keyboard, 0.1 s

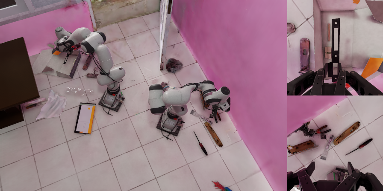R 579 1900 810, 0 100 -1, -19 -1 -98, 89. L -733 2064 1502, 0 100 0, -98 0 22, 34. Camera 2214, 1 90 45, 100 -1 0

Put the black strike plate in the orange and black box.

L> a9 f9 w7 x34
